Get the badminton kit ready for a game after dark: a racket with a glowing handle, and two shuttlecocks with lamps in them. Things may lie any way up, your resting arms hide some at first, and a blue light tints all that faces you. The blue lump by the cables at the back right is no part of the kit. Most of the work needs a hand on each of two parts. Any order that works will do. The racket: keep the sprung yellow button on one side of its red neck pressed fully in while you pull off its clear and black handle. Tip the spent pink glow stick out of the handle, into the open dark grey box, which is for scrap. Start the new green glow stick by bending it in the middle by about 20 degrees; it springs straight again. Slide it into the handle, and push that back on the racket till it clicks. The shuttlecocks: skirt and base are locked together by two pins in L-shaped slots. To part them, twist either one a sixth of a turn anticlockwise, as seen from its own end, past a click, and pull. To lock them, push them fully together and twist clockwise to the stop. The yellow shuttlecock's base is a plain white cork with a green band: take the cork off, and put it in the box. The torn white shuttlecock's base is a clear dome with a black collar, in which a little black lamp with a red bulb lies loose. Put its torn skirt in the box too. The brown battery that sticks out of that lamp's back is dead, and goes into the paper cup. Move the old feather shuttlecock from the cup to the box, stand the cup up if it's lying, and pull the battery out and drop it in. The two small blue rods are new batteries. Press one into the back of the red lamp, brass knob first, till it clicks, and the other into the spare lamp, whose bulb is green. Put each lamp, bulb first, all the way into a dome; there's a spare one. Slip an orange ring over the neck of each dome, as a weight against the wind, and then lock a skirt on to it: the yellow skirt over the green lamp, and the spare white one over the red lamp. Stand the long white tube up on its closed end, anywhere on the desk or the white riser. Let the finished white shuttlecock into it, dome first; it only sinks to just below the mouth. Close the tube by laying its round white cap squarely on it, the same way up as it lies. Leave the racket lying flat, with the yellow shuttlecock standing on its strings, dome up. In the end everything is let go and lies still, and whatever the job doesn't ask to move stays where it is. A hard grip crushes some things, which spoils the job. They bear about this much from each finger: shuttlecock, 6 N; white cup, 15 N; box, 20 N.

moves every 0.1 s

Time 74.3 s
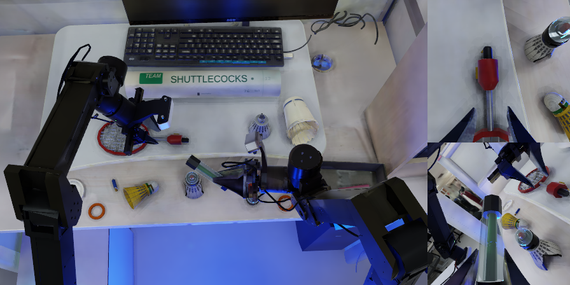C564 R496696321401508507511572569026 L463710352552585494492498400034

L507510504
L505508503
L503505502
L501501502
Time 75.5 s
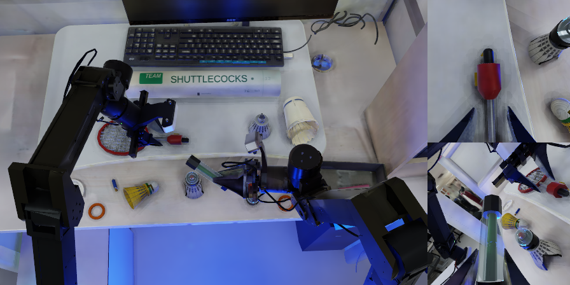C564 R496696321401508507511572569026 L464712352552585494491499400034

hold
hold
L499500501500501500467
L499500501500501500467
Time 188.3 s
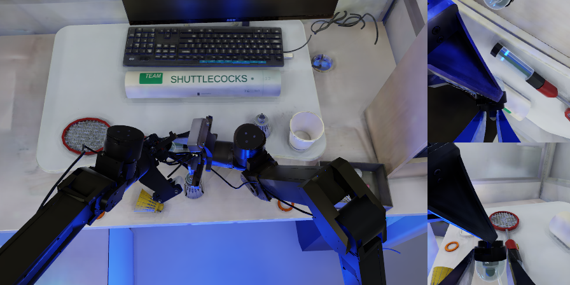C564 R469693339401503517517501599033 L467689340530567568422558478015

hold
L498498500
L495495501
L489488502
L483481504
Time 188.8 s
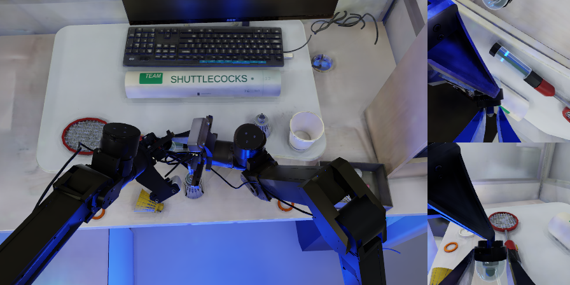C564 R469692339402503518518500598033 L465688340531568566422558477015

L484480505
L489483504
L493491503
L496493503
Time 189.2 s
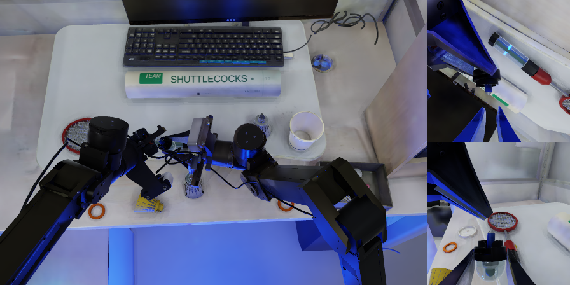C564 R469692339402503518518500598033 L463684340531569566422558477015

L497493504503499500500
L497493504503499500500
L497493504503499500500
L497493504503499500500
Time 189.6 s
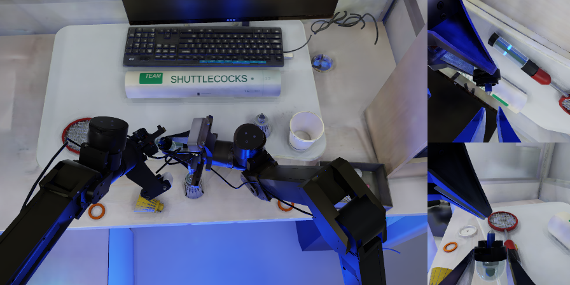C564 R469692339402503518518500598033 L463684340531569566422558477015

L497493504503499499500
L497493504503499499500
L498494504503499500500
L498495503
L498495504
L498495504
L498495503
L498495503
L498495504
L498495504
L498495504
L498495504
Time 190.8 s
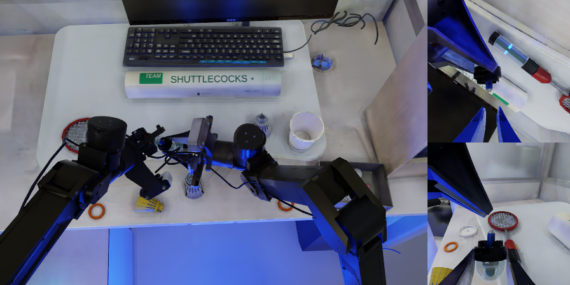C564 R469693339402503518518500598033 L462684340531568566422558477015

L498495504
L499496503
L499498502
hold
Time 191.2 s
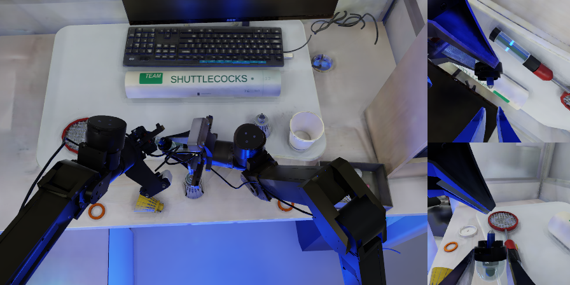C564 R469693339402503518518500598033 L462683341531567567422558478015

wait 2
L494502496497500501507
L488505492494501503507
L475514481486504508520
L465522473479506513517
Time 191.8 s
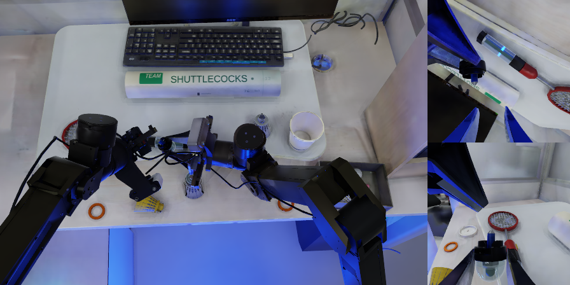C564 R469693339402503518518500598033 L456685338527575560418551474033

L456535463473508517530
L451544458469509518523
L451553456468510518513
L453554458470510517500
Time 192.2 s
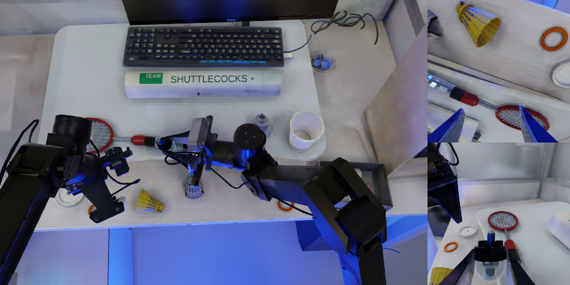C564 R469693339402503518518500598033 L437699324514595527408522468060

L460550464474508515500
L465545468477507513500
L476532476484505509500
L484521482489504506500
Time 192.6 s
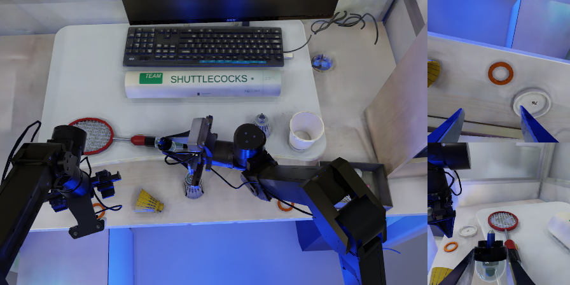C564 R469693339402503518518500598033 L426713315502600504404503472060

L493510488493502503500
L496506491495501501500
L499504492496500500500
L499503492496500500500
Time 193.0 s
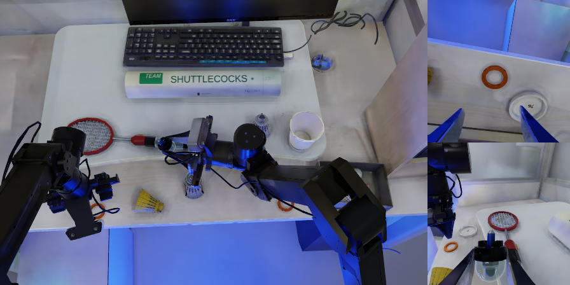C564 R469693339402503518518500598033 L425715315500600502404501473060

L500503492496500500500
L500503492496500500500
L500504492496500500500
L500503492496500500500
L500503492496500500500
L500503492496500500500
L500503492496500500500
L500503492496500500500
L500503494
L500502496
L500501498
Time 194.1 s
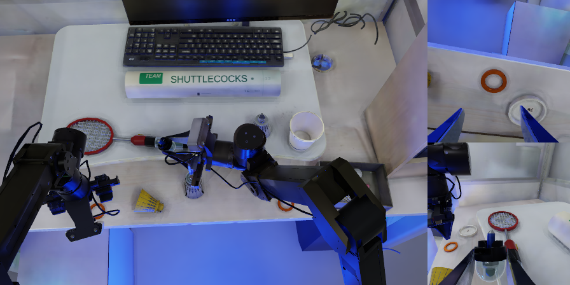C564 R469693339402503518518500598033 L425715313500600500404500473060

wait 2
L500506498
L501511498
L501521498
L502528500
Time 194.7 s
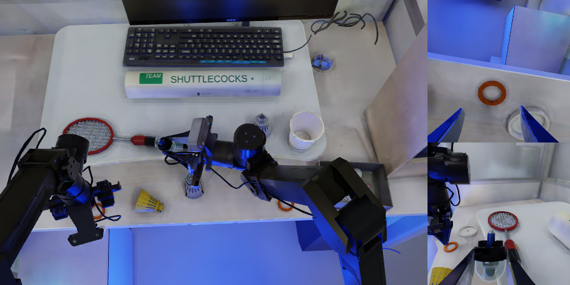C564 R469693339402503518518500598033 L425719311500600497404499473060

L502525501
L502519504
L501513504
L501510503
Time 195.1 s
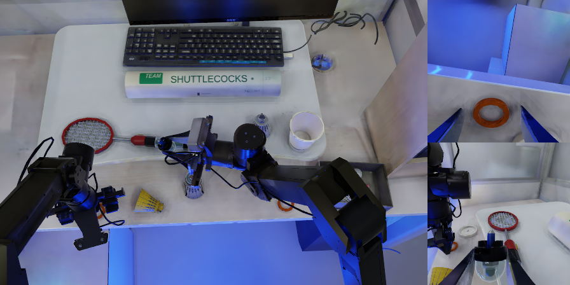C564 R469693339402503518518500598033 L425728311500600497404499473060

L501505503
L501502502
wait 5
L500501502
L500501503
L500501503
L500501502
L500501502
L500501503
L500501502
L500501502
L500501503
L500501503
L500501502
L500501502
L500501502
L500501502
L500501502
L500501502
L500501502
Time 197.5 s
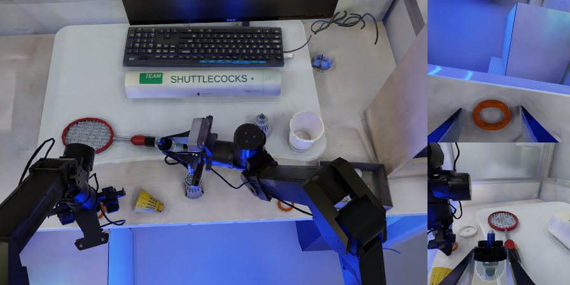C564 R469693339402503518518500598033 L425729311500600498404500473060

L500500502501500500460
L500500502501500500460
L498500500500500501460
L498500499499500501462
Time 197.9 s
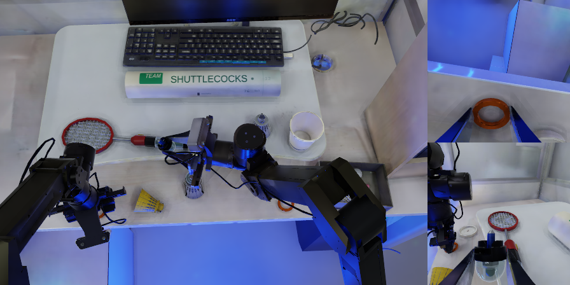C564 R469693339402503518518500598033 L426729312501600499404501473039

L498500499499500501462
L498500498499500501462
L498500498
L498500499
L498500498
L498500498
L498500499
L498500499
L498500498
L498500499
L498500499
L498500498
L498500498
L498500499
L498500499
L498500498
L498500499
L498500499
L498500498
R500500496502497501490 L498493498
R499500491503495502490 L498486499
R498501482506489505490 L507469502500499497490
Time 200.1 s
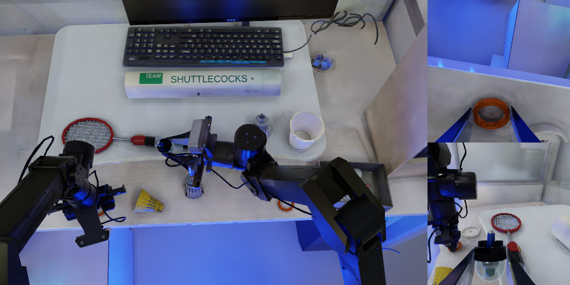C564 R469692337401500513513498599033 L426726313501600500404501473039

R499503475508485506490 L516456504500499492490
R500503477506486505490 L534448508500498484490
R500500483505490505490 L545445510500497479490
R500500492503495503490 L552443512500496476490
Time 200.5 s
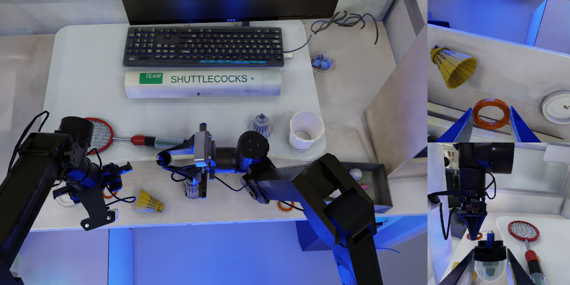C564 R469693330400493497498491600033 L439708320521598504406522472039

R500500497 L552442512500496475490
L550444512499496475490
L549446511499497476490
L539461508498497481490
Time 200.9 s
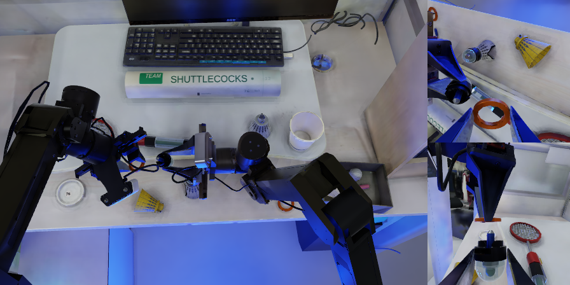C564 R469692330400493496497490599033 L458688328549587509418549470039

L531474504498498486490
L519492501498498493490
L514500501499499496490
L507501500
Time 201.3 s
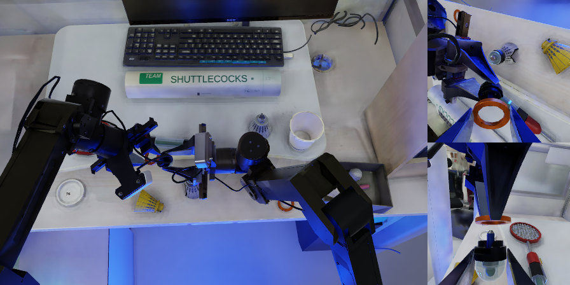C564 R469692330400493496497490599033 L465686329556583509423555469039

L503499499
L501496498
L501497497
L501497497
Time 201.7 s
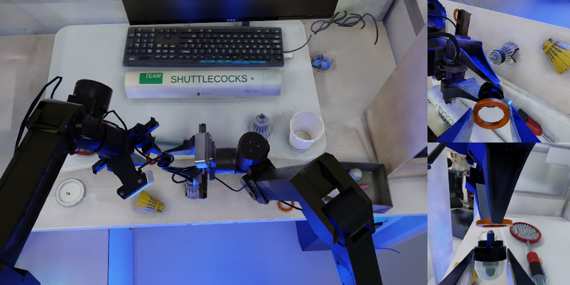C564 R469692330400493496497490599033 L465687330556583509423556469039

L501496497
L501496498
L501496498
L501496497
L501496497
L501496497
L501495497
L501495498
L501496498
L500496498
L500496498
L500496498
L500496498
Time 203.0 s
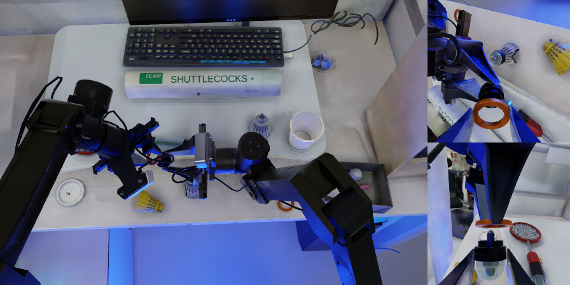C564 R469693330400493496497490599033 L465687330556582509423556468039

L500496498
L500497498
L500498499
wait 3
L502501499
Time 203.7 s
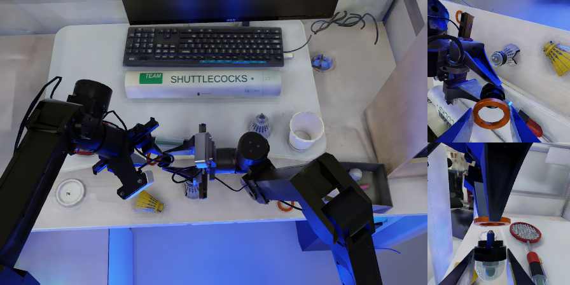C564 R469693330400493496497490599033 L465686329557582509424556468039

L503504500500500498490
L505506500
L505507501501500497490
L504504501
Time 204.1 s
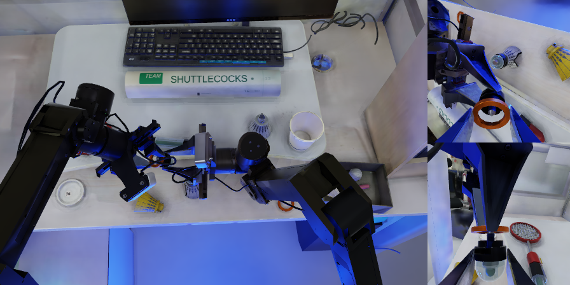C564 R469693330400493496497490599033 L467688329559581509425558468039

L502501501
hold
hold
hold
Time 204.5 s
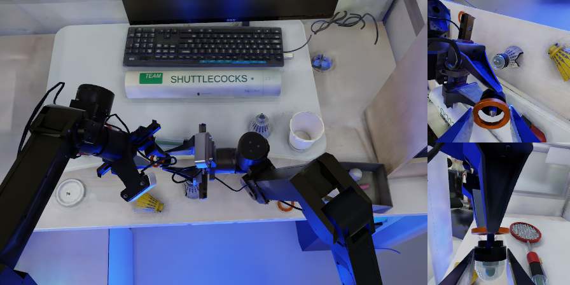C564 R469693330400493496497490599033 L467688329559580509426559468039

hold
hold
L501501500501499501490
L501502500503498502490
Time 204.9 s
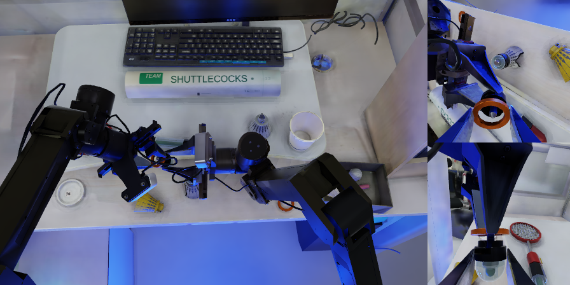C564 R469693330400493496497490599033 L467688329559580510426559468039

L500502500505496503490
L499502502505495504490
L500502503505496503490
L500504503505496503490
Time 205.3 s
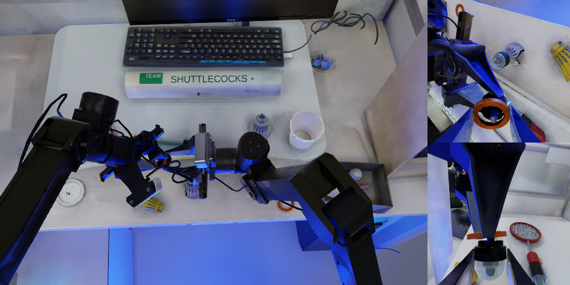C564 R469693330400493496497490599033 L468689328557581516425559468039

L499504503504497503490
L499503504503497503490
L499503504502498502490
L499502504
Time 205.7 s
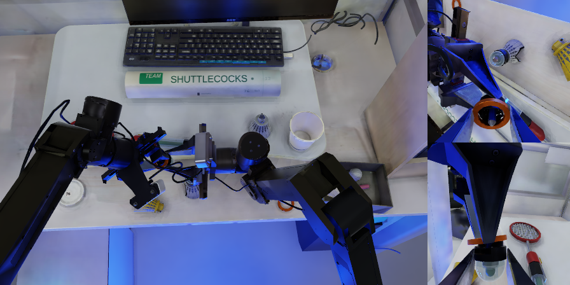C564 R469693330400493496497490599033 L468690329555581520425558468039

L499502504500500501490
L500503503
L500503503499501501490
L500503503498501500490
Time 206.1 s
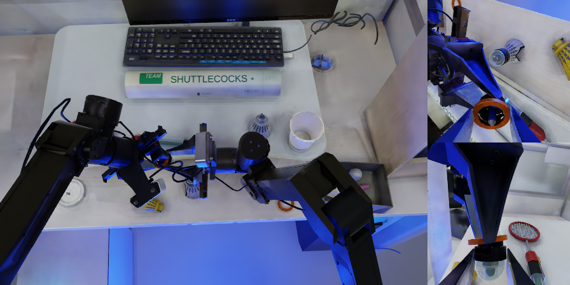C564 R469693330400493497498491600033 L468690329555581519425558468039

L500503502497502500490
R499499498 L500503501497503500490
R499499498 L500503500497503499490
L500502500497503499490
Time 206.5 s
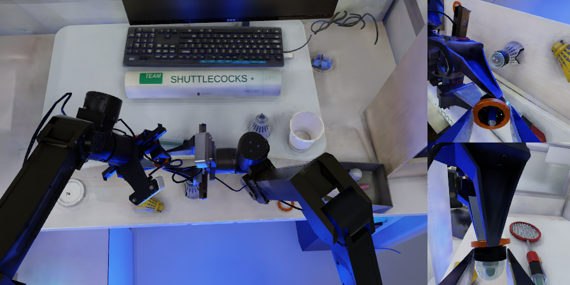C564 R469693330400493497497491600033 L468690330556581515425558467039

L501502501497503499490
L501502500496503499490
L501502500497503499490
L501502500497503499490
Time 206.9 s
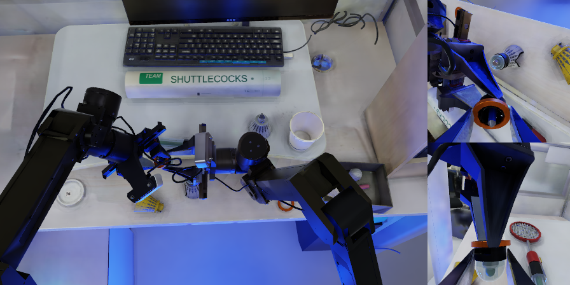C564 R469693330400493497497491600033 L469691330558581510425558467039

L501502500498503499490
hold
hold
hold
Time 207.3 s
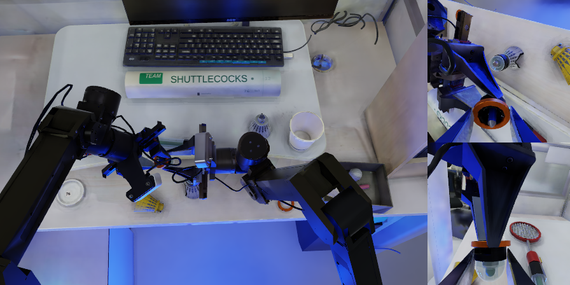C564 R469693330400493497497491600033 L469691330558581509425558467039

hold
hold
hold
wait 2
L500500500500500500526
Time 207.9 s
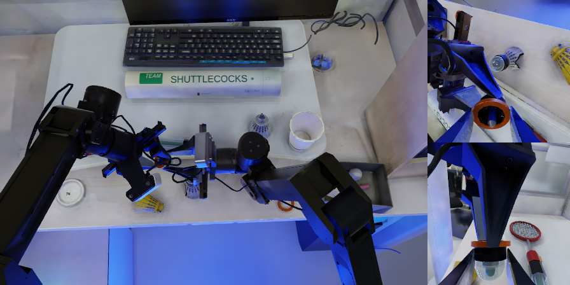C564 R469693330400493497497491600033 L469691330559581508425558468039

L500500500500500500526
L500500500500500500521
R501501502
R502501502
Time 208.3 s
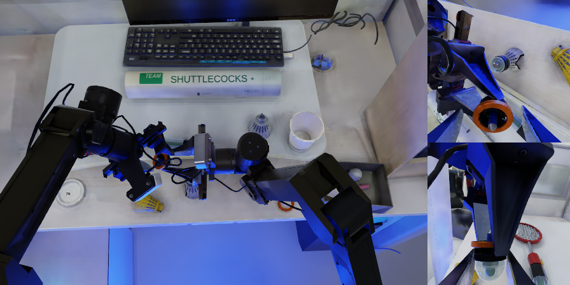C564 R468692329400492496497490599033 L469691330559580508425558468063

R502501502
R501501502
R501501501
R501502502
R502502502 L495494499
R502501502 L490488499
R501501501 L487483498
R501502501 L488483497
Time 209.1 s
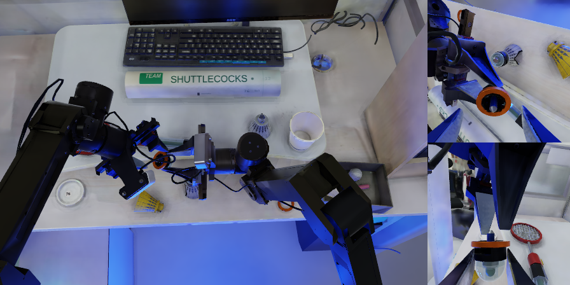C564 R468692329400492496497490599033 L466687330558581509425558468063

R502501502 L493490496
R502501502 L498496497
R501502502 L500499498
R501501501 L500499498
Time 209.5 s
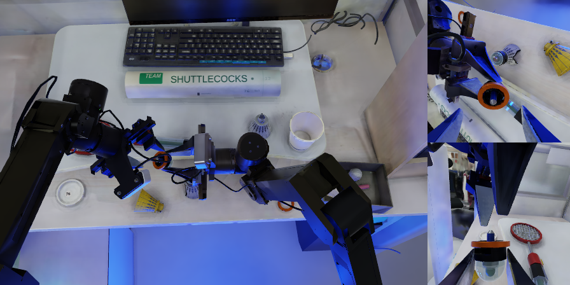C564 R468692329400492496497490599033 L464685329558581509425558468063

R501501502 L500499498
R502502502
R502502502
R501501502 L500499499
R501501501
R501502501
R502502502
R502501502
R501501502
R505496501496502499490 L500498493500499501500
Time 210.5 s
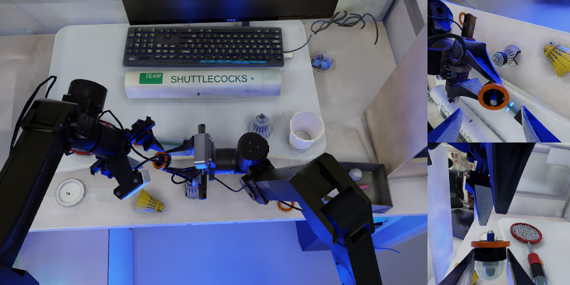C564 R469692329400493496497490599033 L464685329559581508425558468063

R509491500494503499490 L500496486500498502500
R518478499487507498490 L499495468499494505500
R525469499481511496490 L497496454497489509500
R533456499475514496490 L496503442495477517494
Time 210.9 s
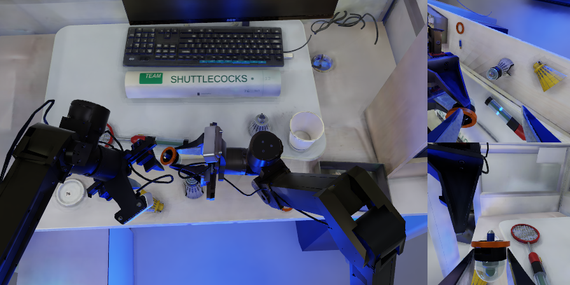C564 R475680327400495505504505600033 L465682314551585511424551461062

R538452497471516495490 L494513436494466524494
R540452496468517494490 L493528453493456530491
R541455496467517494490 L491538473493450533494
R536466497468515494490 L491551504494450533500
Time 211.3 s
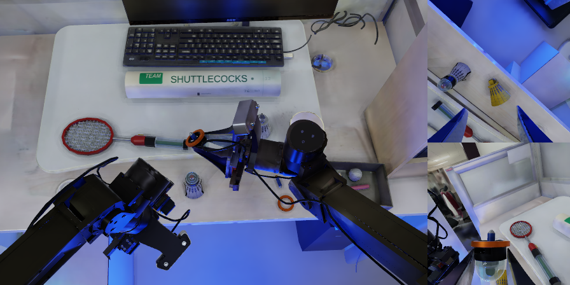C564 R490657325403505524525536590033 L466693296508598515437517424053

R531471498472513494490 L491556525496452532500
R522485498479509495490 L494547542499465524500
R515493499485506497490 L497536546501477516500
R507502501491503498490 L497520536502487509500
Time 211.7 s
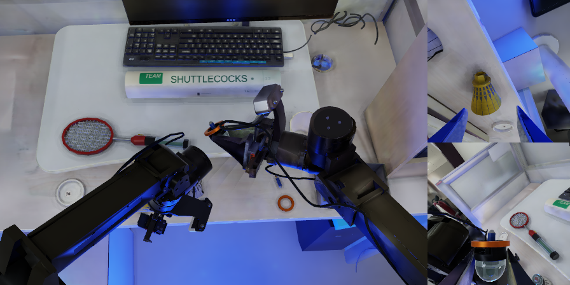C564 R497649324406515532535552578033 L464709308477597506468499405053

R504503502495502498490 L497513525503493506500
R502503502 L498504511502498503500
R501502502 L497501505
R501501502 L497500503
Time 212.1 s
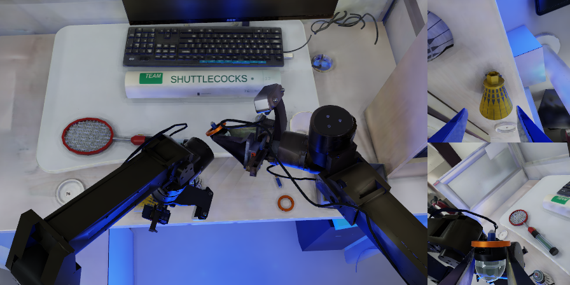C564 R498649324407517532536555576033 L464712314474596506474499403053

R501501502 L497500503
R501501502 L497500503
R501501502 L497500502
R501501502 L497500502
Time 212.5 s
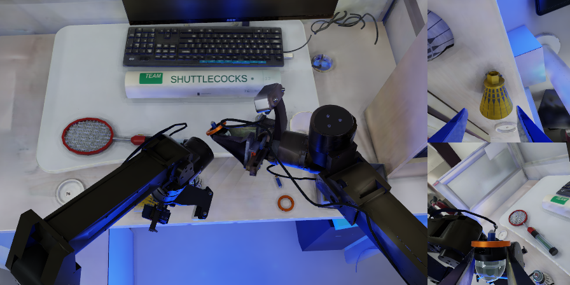C564 R498649324407517532537555575033 L464712314474596506474499403053

R501502501 L497500502
R501502501 L497500502
L497500502
L498500502
